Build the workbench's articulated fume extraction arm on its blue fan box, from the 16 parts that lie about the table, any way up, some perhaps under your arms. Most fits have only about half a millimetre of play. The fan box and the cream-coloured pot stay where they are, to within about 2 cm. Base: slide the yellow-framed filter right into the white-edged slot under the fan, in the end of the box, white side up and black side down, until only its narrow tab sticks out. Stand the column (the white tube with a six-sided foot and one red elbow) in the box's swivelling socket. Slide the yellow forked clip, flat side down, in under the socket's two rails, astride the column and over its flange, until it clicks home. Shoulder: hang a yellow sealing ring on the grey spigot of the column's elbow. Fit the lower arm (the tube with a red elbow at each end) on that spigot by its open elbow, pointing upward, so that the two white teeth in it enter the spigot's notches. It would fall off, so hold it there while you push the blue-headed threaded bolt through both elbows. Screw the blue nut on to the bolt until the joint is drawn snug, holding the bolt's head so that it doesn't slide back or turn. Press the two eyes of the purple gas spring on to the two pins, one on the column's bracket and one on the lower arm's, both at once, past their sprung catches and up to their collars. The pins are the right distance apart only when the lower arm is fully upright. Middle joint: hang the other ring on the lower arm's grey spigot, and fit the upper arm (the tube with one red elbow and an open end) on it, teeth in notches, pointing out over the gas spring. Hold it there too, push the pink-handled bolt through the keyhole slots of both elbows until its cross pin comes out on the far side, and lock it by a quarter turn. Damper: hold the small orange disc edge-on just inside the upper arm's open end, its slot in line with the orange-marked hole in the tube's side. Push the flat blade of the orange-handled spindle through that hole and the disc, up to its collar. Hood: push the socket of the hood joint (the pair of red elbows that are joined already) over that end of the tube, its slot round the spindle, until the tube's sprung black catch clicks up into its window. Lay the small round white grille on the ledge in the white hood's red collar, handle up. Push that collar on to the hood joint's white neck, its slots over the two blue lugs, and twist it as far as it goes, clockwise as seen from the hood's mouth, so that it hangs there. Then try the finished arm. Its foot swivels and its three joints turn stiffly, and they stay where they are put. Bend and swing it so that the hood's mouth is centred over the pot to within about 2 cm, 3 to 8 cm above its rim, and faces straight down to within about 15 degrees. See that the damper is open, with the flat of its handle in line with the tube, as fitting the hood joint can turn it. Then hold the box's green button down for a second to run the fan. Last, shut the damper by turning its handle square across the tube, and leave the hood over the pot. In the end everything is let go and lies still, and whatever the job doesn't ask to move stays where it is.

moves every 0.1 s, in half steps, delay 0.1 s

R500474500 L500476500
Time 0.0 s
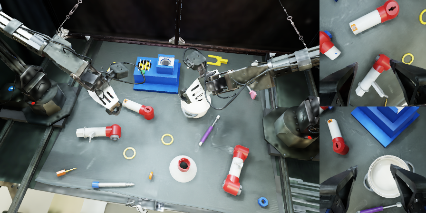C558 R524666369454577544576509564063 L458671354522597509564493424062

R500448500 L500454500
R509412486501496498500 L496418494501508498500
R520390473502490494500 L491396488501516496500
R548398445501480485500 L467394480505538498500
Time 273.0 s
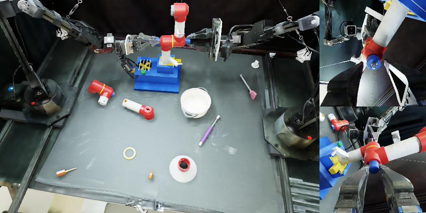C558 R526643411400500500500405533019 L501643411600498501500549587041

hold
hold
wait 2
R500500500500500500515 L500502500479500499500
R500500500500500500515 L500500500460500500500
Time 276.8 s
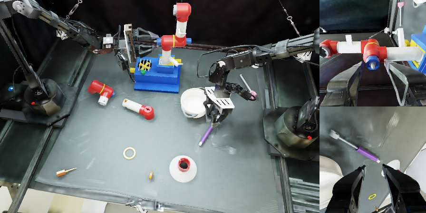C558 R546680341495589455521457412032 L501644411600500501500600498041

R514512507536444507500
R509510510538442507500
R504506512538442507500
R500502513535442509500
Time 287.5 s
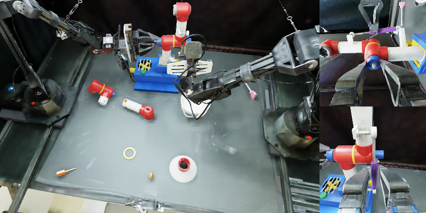C558 R525645403499509600600502501011 L501644411600499501501600499025

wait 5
R498500499
R496498499
R494500500
R494502500
R492502499
R493500502
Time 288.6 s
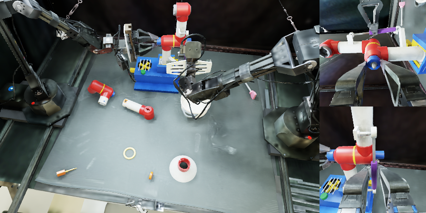C558 R524645403499509600600503501011 L501644411600499501501600499025

R492502499
R490500498
R492500499
R496498501
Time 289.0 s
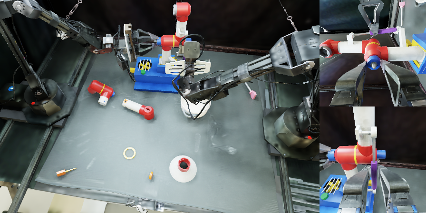C558 R524645403500509600600503500011 L501644411600499501501600498025

R494498500
R494500500
R494500500
R494500500
R496498499
R496498499
R496498501
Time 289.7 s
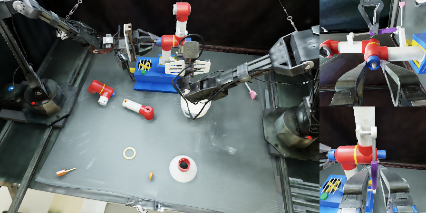C558 R524645403500509600600502500011 L501644411600499501501600498025

hold
hold
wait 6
R496500501
R488500498
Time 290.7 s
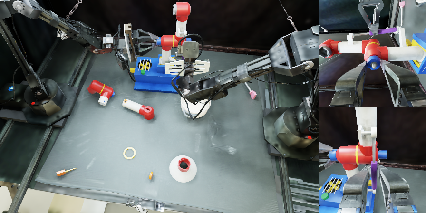C558 R523645403499509600600502501011 L501644411600499501501600498025

R490500498
R494498500
R494500498
R494500498
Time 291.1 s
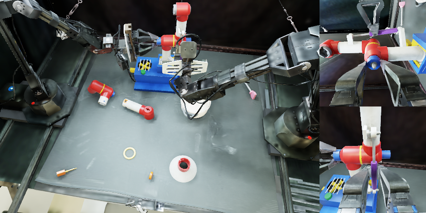C558 R521645403499509600600503501011 L501644411600499501501600498025

R494500500
hold
hold
hold
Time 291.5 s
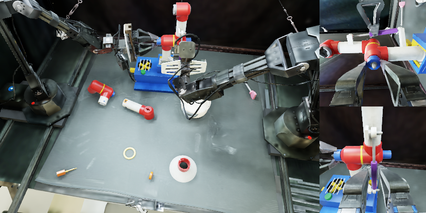C558 R520645403500509600600502500011 L501644411600499501501600498025

hold
R498500499500498500516 L501500498500500500539
R496500499500498500516 L500502500500500500539
R501500498500498500512 L501496498500500500531
R504502499 L499490502501500498511
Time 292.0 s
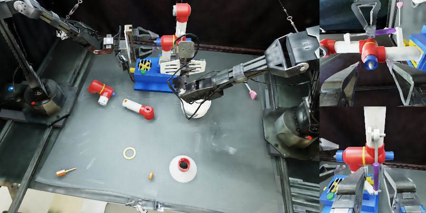C558 R519644403498508600600503502025 L501645411600501501499600498061

R505502498 L498492499
R507504498 L499490502
R505502498 L499490502
R504502499 L499492502
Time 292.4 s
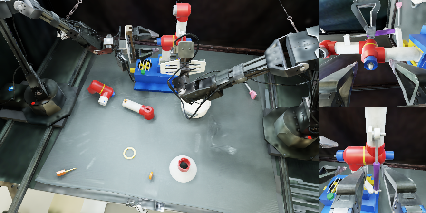C558 R519645403498509600600502501025 L501645411600501501499600499062

L499494504
L499496502
R501496481 L474498501
R500494466 L449500501
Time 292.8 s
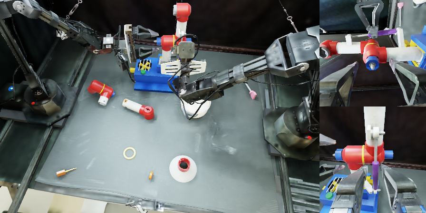C558 R520645403499509600600502501025 L500644410600500500500600499062

R501488445502500501500 L441512498487494508500
R499482432504498499500 L446526491476490515500
R494446464520488499500 L470538476465488521500
R485414501535478498500 L488546468461488526500
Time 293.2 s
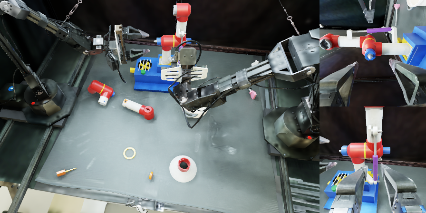C558 R519642394497506600600503503025 L491646410600505504496599489062

R486408521539478497500 L495552460457486529500
R492416523536482496500 L493554461457486529500
R493430514531484496500 L482560455452482532500
R493438508529486496500 L473566450447480534500
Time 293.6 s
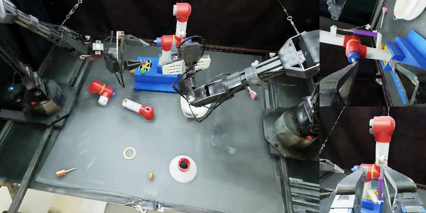C558 R517627396484486598599500516025 L490654403597523509483591462062

R496464505518492496500 L468570435443480539500
R499482504509498499500 L466574428442480543500
R501496504 L469572421441480545500
R501498504 L473570416443480545500
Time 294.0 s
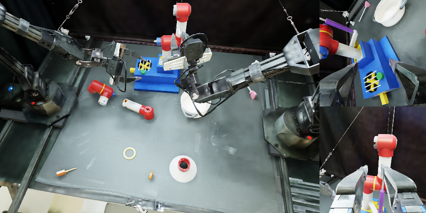C558 R516621396478476595598498522025 L483667390586551508471561426062

R502500505 L483556411446480544500
R502500505 L492548406449480545500
R502500505 L496540405456478546500
L498536406460474547500
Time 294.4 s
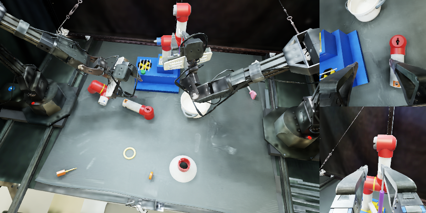C558 R516621396479476595598498521025 L480675376571571499471527408062

L501528409473478545500
L503522410477478545500
L504518412483480541500
L502514418486480538500
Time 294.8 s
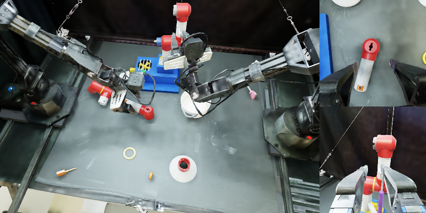C558 R516621396479476595598497521025 L479680360550587493485501401062

L501512415491480537500
L498510412493478538500
L487508395496474541500
L476506385500468547500
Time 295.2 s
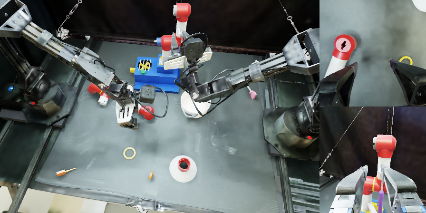C558 R516621396479476595598497521025 L478682344529595492504491401062

L471500392504472542500
L466500405508476537500
L475498429508484526500
L479498448508488520500
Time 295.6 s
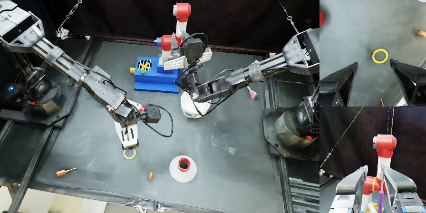C558 R516621396479476595598497521025 L472682325504600497527496404062

L491498473505494510500
L498500489504500506500
L503498497
hold
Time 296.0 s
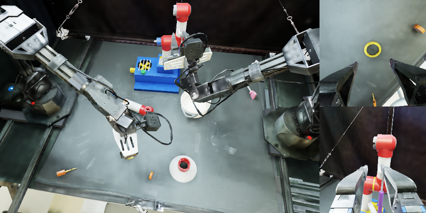C558 R516621396479476595598497521025 L470682321500600499531499405062

L504498499
hold
hold
hold
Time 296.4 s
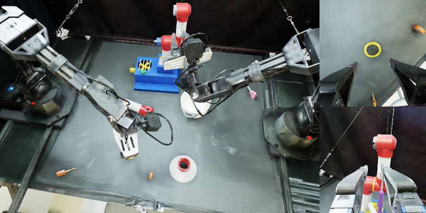C558 R516621396479476595598497521025 L471682321499600500531500405062

hold
hold
hold
L498520499
L501538498
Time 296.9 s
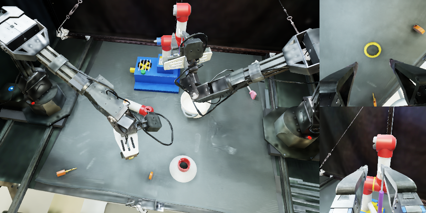C558 R516621396479476595598497521025 L471682321499600500530500405062

L499534502
L495534502
L494534504
L492530505
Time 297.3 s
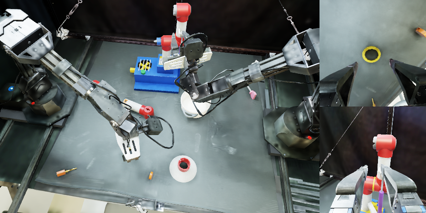C558 R516621396479476595598497521025 L472688321500600500530500405062

L494526504
L494524504
L494524504
L492520505
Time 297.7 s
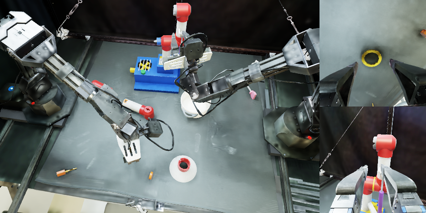C558 R516621396479476595598497521025 L472692321500600500530500405062

L494516506
L492516505
L492516504
L492516505
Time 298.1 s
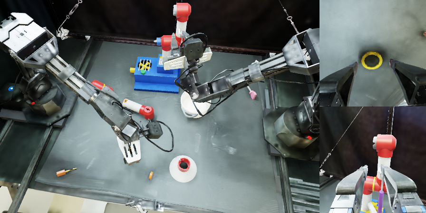C558 R516621396479476595598497521025 L472694321500600500530500405062

L494516504
L492512505
L494508506
L492506505
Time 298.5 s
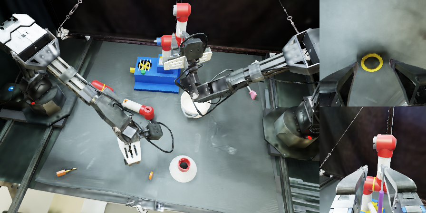C558 R516621396479476595598497521025 L472695321500600500530500405062

L492506505
L492506505
L494504504
L494504504
L494504504
L496504505
L495502502
L496504505
L494504504
L496504505
L495504502
L494504504
L494504504500500500495
L496504505500500500495
L495504502502500501494
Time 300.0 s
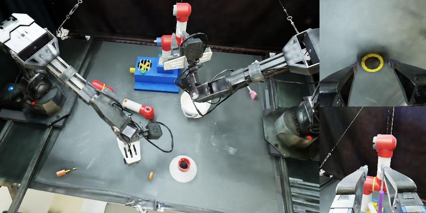C558 R516621396479476595598497521025 L472695321501600500529499404058

L497504501501500503494
L497504501499500502494
L496504499499500502494
L497504497499500502494
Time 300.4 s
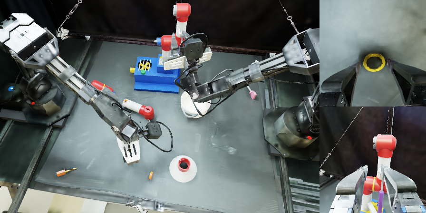C558 R516621396479476595598497521025 L471695322500600500529500404051

L499502497500498500494
L499502496500500500494
L499502496498500499494
L498502495498500499494
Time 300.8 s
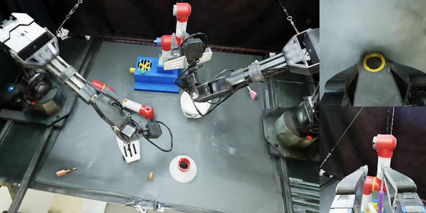C558 R516621396479476595598497521025 L471695322500600501529501404045

L498504493500500500494
L500504494500500500495
L498504495499500502495
L498504495499500502507
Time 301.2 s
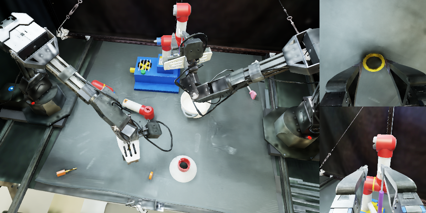C558 R516621396479476595598497521025 L471695322500600500529500404044

L500504494
L499504496
L500502494
L500504494
L499504496
L499504496
L499504496
L499504496
L498504493
L499504496
L498504493
L499504496
L500502494
L500486494
L499472496
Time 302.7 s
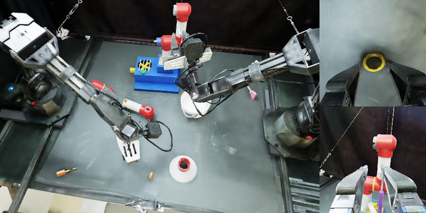C558 R516621396479476595598497521025 L471695322500600500529500404044

L506444502499500497500
L518418509499502491500
L543412545499510472500
L562420582500518458500
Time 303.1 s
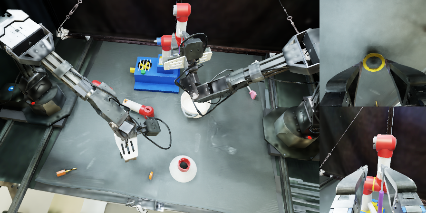C558 R516621396479476595598497521025 L470689323500600501527501404044

L568428612505522451500
L563430621508522450500
L549430616511524451500
L538432612514524454500
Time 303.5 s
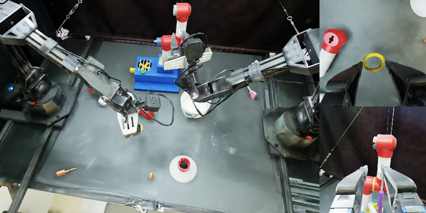C558 R516621396479476595598497521025 L481677343531595502511499401044

L528432606518524456500
L523432602521526454500
L518426602526530452500
L517422606531534450500
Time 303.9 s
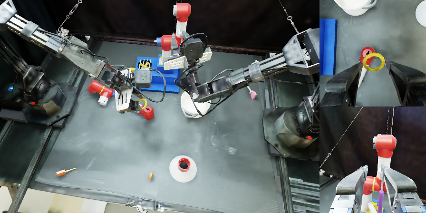C558 R516621396479476595598497521025 L484667359552585505497508400044

L521416601537536450500
L523416594542536449500
L528414580547536453500
L532416571550536456500
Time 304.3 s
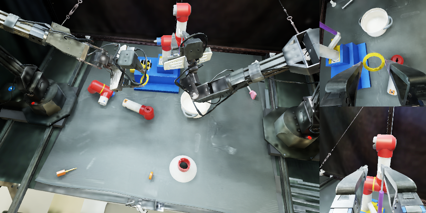C558 R516621396479476595598497521025 L488654376576564508480534408044

L539410567553534460500
L545408570555530460500
L550404573559526462500
L557396578559520460500
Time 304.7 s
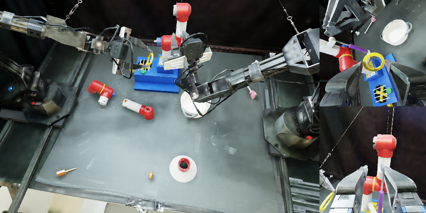C558 R516621396479476595598497521025 L494640388591542506473568432044

L554396579557516461500
L548400579558516464500
L537408575560516469500
L527412572562514469500
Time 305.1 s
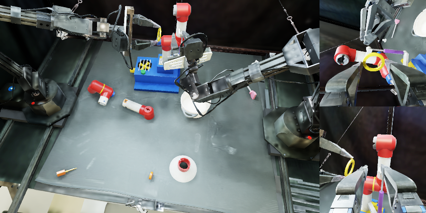C558 R516621396479476595598497521025 L503623402598517505485595472044

L524426562554512475500
L524438551544510480500
L533460533526504488500
L542476519511500493500
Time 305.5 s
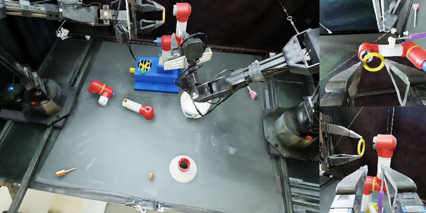C558 R516621396479476595598497521025 L507614410600505501495600501044

L531482509
L518484504
L509482505
L505484508
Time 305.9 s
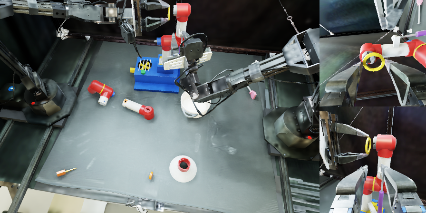C558 R516621396479476595598497521025 L510614410600505501495600503044

L506484506
L506484506
L504488506
L503492503
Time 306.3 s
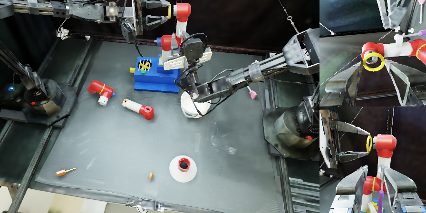C558 R516621396479476595598497521025 L510613411600504502496600503044

hold
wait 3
L503498499501502498500
L508500496
L510498495
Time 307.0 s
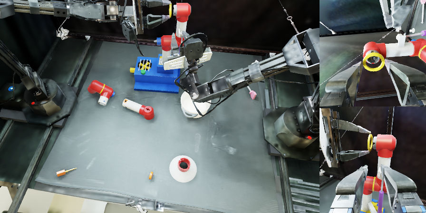C558 R516621396479476595598497521025 L511612411600503502497600502044

L511496493503500497500
L507498492
L504500495
hold
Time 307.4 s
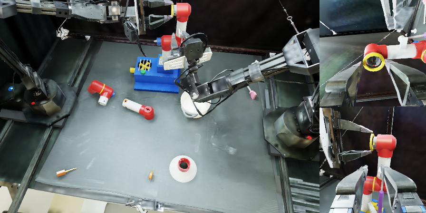C558 R516621396479476595598497521025 L512612411600502502498600503044

hold
hold
hold
hold
